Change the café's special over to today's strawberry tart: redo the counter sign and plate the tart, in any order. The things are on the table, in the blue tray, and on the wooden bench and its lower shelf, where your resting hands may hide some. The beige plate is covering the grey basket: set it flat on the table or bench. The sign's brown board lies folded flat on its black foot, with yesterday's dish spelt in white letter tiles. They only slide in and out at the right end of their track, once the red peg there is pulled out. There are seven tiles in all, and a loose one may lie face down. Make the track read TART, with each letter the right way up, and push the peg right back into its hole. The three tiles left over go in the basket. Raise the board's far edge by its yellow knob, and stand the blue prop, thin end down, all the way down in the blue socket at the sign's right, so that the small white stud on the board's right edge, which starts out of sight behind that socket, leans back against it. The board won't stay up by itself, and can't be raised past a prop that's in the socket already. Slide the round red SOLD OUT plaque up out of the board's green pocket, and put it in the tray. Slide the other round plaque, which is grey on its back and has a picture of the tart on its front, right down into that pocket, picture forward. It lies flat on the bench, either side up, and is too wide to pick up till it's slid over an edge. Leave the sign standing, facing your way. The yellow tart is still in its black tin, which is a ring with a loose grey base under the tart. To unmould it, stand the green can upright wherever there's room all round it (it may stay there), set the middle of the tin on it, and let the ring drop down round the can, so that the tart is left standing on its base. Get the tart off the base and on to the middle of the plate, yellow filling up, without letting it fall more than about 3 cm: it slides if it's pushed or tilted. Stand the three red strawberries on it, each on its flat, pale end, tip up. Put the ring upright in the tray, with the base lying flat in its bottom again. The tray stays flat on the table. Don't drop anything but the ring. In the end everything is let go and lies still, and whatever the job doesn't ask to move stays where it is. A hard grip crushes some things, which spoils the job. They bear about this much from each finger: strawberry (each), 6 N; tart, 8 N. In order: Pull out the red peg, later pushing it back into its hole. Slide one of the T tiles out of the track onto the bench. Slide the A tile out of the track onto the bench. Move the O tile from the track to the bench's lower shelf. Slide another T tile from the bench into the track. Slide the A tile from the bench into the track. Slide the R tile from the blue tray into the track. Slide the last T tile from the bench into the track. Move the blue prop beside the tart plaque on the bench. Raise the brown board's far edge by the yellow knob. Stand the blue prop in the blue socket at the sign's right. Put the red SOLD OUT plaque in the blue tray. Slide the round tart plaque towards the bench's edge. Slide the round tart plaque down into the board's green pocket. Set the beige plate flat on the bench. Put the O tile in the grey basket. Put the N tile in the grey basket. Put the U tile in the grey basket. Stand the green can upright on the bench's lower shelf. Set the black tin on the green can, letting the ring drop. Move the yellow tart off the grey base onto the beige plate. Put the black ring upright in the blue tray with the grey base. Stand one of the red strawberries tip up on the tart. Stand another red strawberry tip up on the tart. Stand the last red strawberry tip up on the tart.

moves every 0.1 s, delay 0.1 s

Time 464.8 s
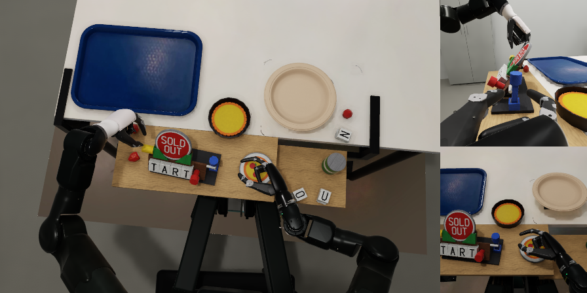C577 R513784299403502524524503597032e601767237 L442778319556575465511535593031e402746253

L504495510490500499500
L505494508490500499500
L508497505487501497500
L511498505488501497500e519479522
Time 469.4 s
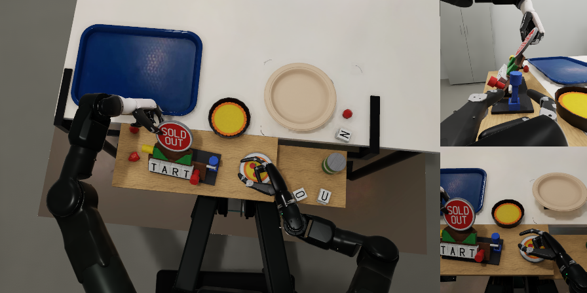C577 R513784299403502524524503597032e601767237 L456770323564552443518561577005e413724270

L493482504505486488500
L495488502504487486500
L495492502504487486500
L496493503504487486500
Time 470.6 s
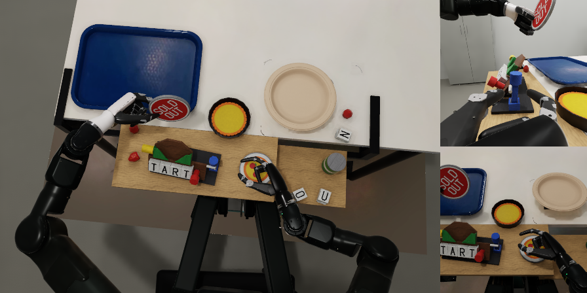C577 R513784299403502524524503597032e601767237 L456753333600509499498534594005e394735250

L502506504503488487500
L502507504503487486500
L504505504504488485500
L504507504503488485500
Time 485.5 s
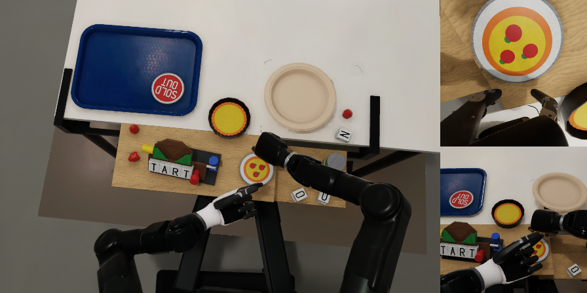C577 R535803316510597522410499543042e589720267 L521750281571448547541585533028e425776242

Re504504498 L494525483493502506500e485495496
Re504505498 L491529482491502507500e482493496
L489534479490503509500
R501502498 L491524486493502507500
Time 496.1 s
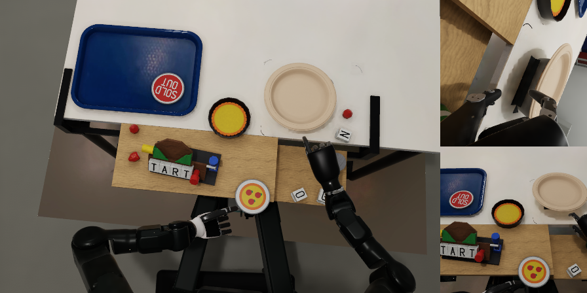C577 R564793320476565572469424558038e610771220 L510808272586500551500600500029e412767243

R508490513507506506500
R507489513506505505500
R505488510505503503500
R505488511505504503500e486509501
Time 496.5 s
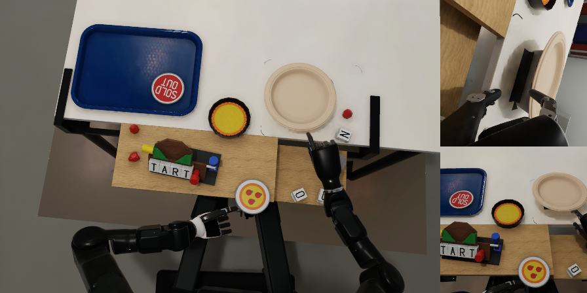C577 R566794322476560576478420556038e605776220 L510808272586500551500600500029e412767243

R505487513507505504500e482512502
R504490513506506505500
R502492510505504504500
R503489508505503502500
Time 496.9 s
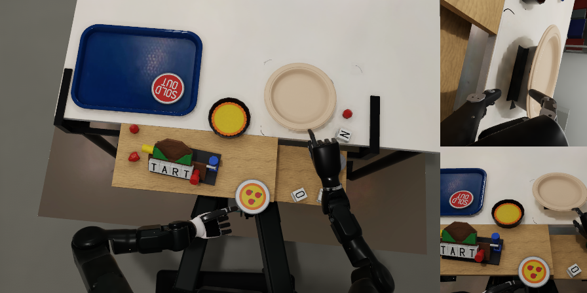C577 R567793325476556580485417553038e600779220 L510808272586500551500600500029e412767243

R504488507504502500500
R504488506504502500500
R504488506504502500500
R504488506503502500500
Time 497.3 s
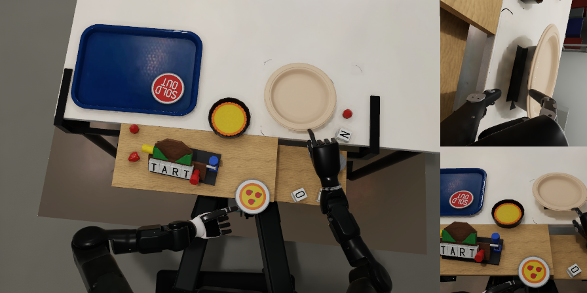C577 R567793325476555580485416553038e599780220 L510808272586500551500600500029e412767243

R503492504
R503494503
R501496502
R501498501
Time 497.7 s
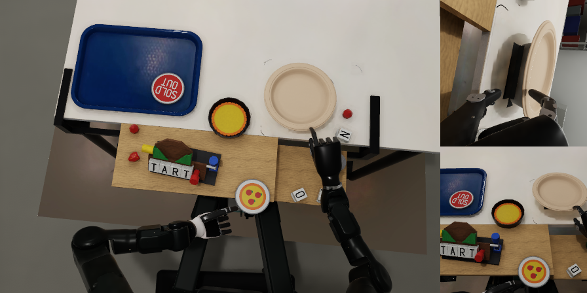C577 R568792326477554581486416552038e599779220 L510808272586500551500600500029e412767243

hold
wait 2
L504499498
L508498496
L510498500
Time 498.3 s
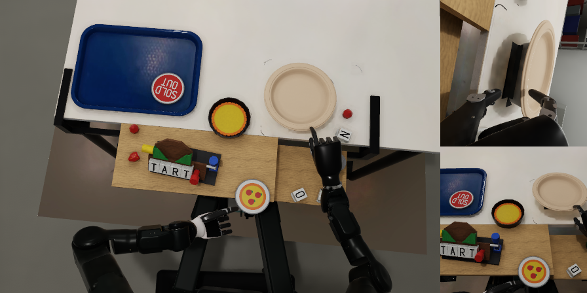C577 R568791326477553582486415551038e599779220 L511808271586500550500600500029e413768243

L508499504
L506499507
L504500507
L504500506
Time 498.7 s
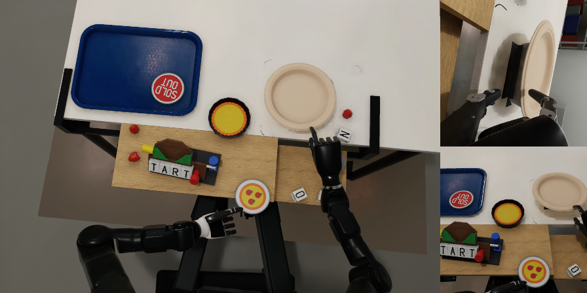C577 R568791326477553582486415551038e599779220 L514808271587499550501600500029e415769244

L505500506
L506499507
L504498505
L502498504
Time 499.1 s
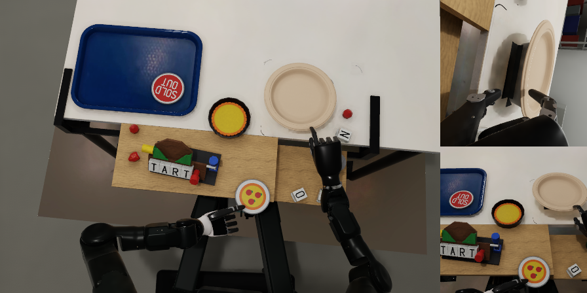C577 R568791326477553582486415551038e599779220 L515808273587499550501600500029e417769245

L500499503
L500499502501499501468
L500500502500500501468
L500499502500500500493e500497504
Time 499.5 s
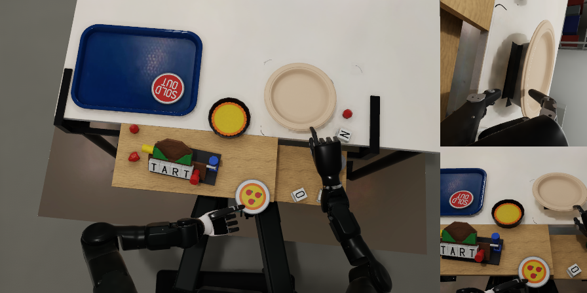C577 R568791326477553582486415551038e599779220 L516809273587500550500600500007e418769246

L500499502
hold
hold
hold
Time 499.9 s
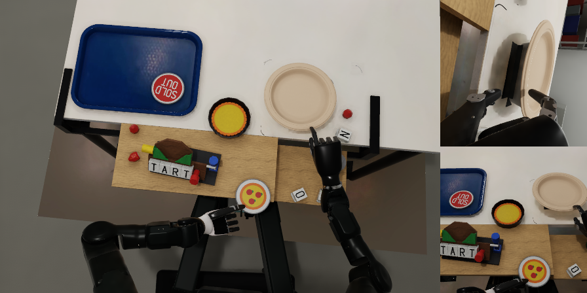C577 R568791326477553582486415551038e599779220 L516808273587500550500600500006e418768247

hold
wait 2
L499490501
L499480501
L497475495505500499499
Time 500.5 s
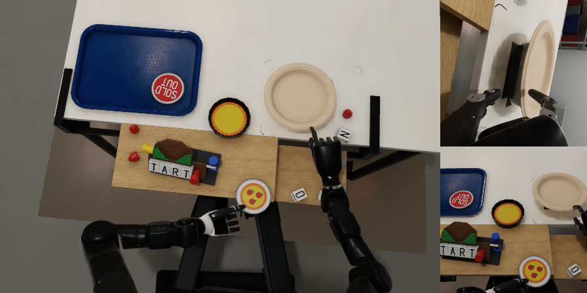C577 R568791326477553582486415551038e599779220 L516806273587501549500600499006e417768247

L494474492509500498499
L489477486512501496499
L484480484515502496499
L479485486515501496499
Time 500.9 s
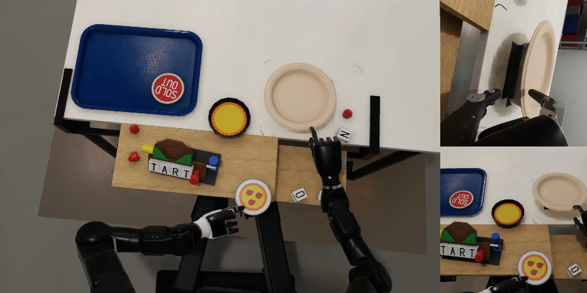C577 R568791326477553582486415551038e599779220 L514796271587489548504599515006e414767245

L479485490515501496499e475502470
L478486494515502498499e475498472
L477486497515504498499
L476486501515505499499
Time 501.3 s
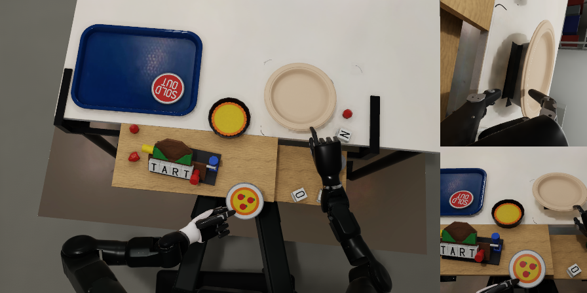C577 R568791326477553582486415551038e599779220 L507788268587473541511592537006e405766237

L474487505516504500499
L474487507516505501499e477483486
L474487509516505502499e478482487
L474487511516506503499
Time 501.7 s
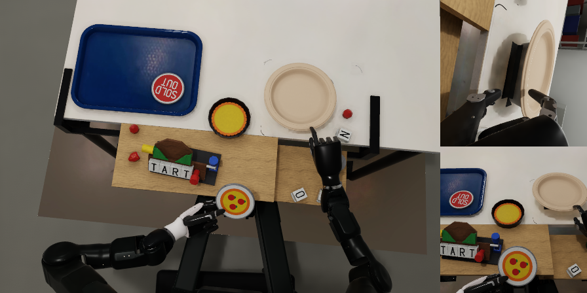C577 R568791326477553582486415551038e599779220 L499781270589463526517581556006e396759233

L474487511515507504499
L474486514516508505499
L474482517517508505499
L474483519516508506499e486475499
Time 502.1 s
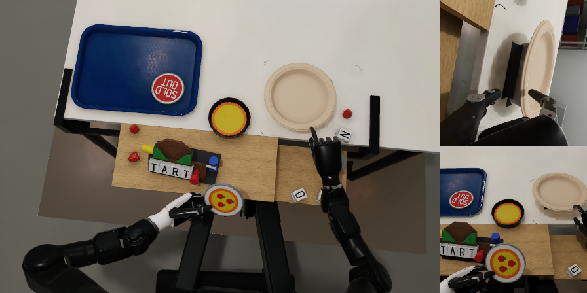C577 R568791326477553582486415551038e599779220 L490775273593464505523567570006e389749232

L475483519515509507499e488476499
L475485519514509508499
L474485520514509508499
L474485522513509510499
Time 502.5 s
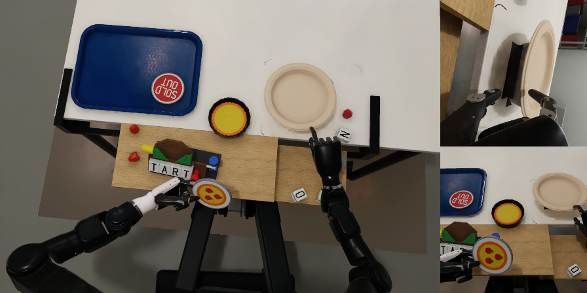C577 R568791326477553582486415551038e599779220 L482770278595470488528557577006e385741233

L475485523512509512499
L475485524511509513499
L476486525511509513499
L476486526509509514499
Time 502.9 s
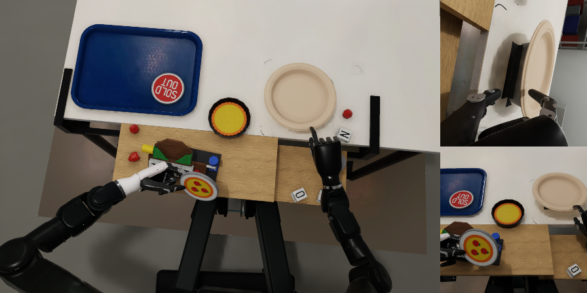C577 R568791326477553582486415551038e599779220 L473766285595487471531550581006e384731237

L477486527508508514499
L477487529507508515499e506483516
L478488530506508516499
L481489532504506515499
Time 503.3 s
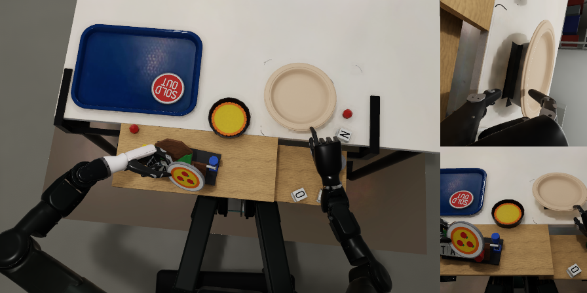C577 R568791326477553582486415551038e599779220 L461763295590513457531550581006e386723244

L485490533502506515499
L487497533500505516499
L489499534500505517499
L494503532499503515499
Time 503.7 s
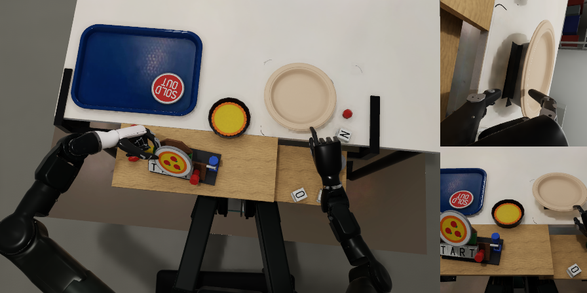C577 R568791326477553582486415551038e599779220 L455762305582530451526556579006e391718252

L500504528498502511499
L502506522497501508499
L501506517498501507499
L502507513499501505499
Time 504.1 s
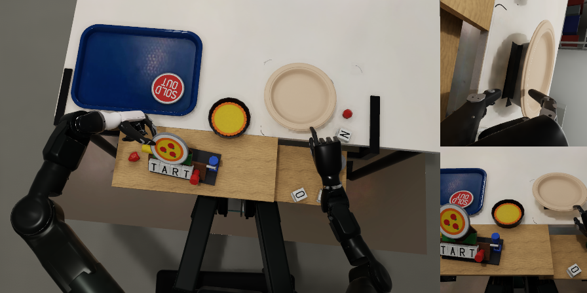C577 R568791326477553582486415551038e599779220 L452765316575541448518562576006e400717262

L503507510499500503499
L504507507499501503499
L503506506499501503499
L503505506
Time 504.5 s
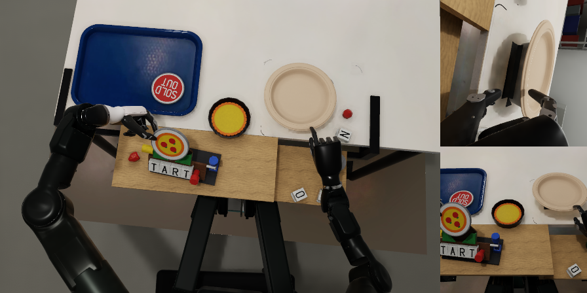C577 R568791326477553582486415551038e599779220 L453768319573543448516564575006e405717265

L502506506500501502499
L502507505499501503499
L502504503
L502501502
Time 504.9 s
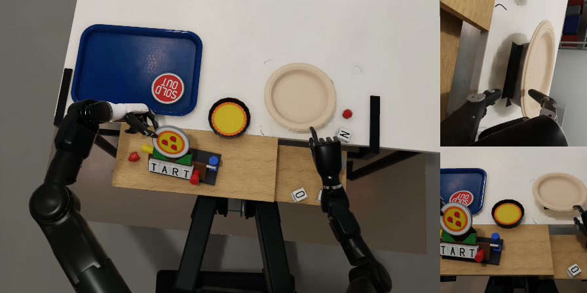C577 R568791326477553582486415551038e599779220 L453769321572544447515565575006e407718267

L500501500e501495501
Le500495501
hold
L501499502
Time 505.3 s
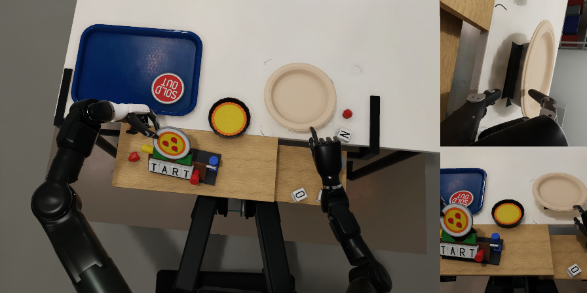C577 R568791326477553582486415551038e599779220 L453770320571544445515566573006e408717268

hold
hold
hold
hold
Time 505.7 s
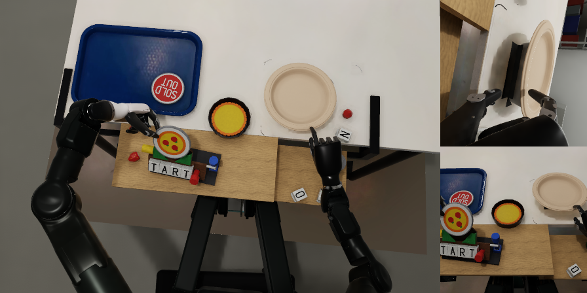C577 R568791326477553582486415551038e599779220 L454770320571545446515566574006e408717268

hold
hold
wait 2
L501505505502499499499
L502511511505499499499
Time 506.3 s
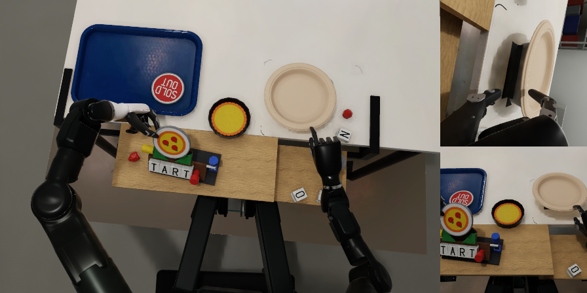C577 R568791326477553582486415551038e599779220 L454770321572545447515564575006e409717269

L502510507503500499499
L502511502
L501510503
L501507502
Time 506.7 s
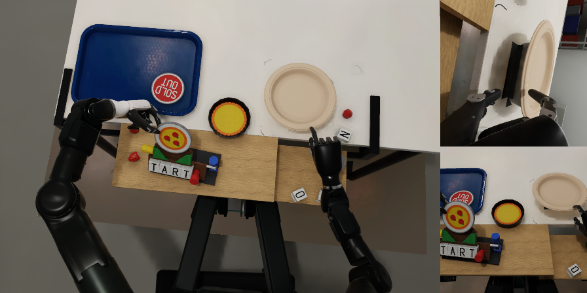C577 R568791326477553582486415551038e599779220 L454772325573547450515561578006e410718269

L501505499
L499506495
L497509493499500501499
L497510492
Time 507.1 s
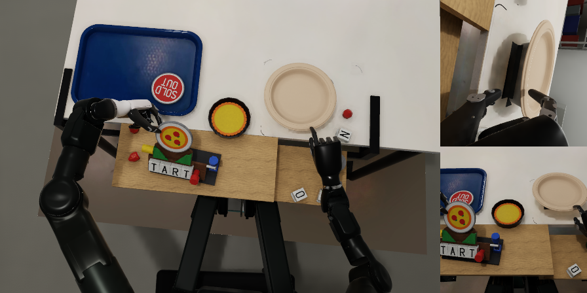C577 R568791326477553582486415551038e599779220 L455774324572546448516562577006e411720270

L496509493
L495509494
L495509494
L496510493
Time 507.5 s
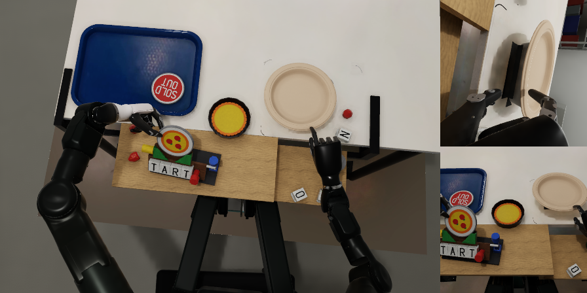C577 R568791326477553582486415551038e599779220 L455776322572546448516561577006e409721269

L496509494498499501499
L496506496
L496504497
L497503498
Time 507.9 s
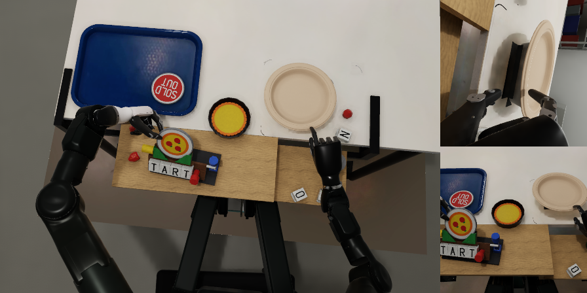C577 R568791326477553582486415551038e599779220 L455778321572546448516562577006e409721268

L497503498
L497503498
L498502498
L498502498
L499501499
hold
